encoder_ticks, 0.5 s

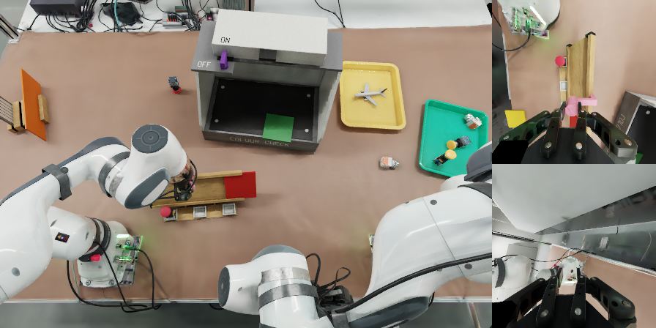R joints 86 9 17 -116 18 74 -89, -170 -216 278, -12 -81 -57, -26 58 -77, 30. L joints -19 -41 -49 -158 -36 124 -134, 150 203 208, -1 -1 -100, 100 9 -1, 26. Camera -88 16 1042, 35 1 -94, 0 -100 -1
3029,2147,2246,727,2250,2884,1039,30,1836,1577,1485,251,1638,3460,524,26

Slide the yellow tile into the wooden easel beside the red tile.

3105,2348,2326,896,2055,2746,1088,30,1842,1595,1470,245,1634,3483,525,0
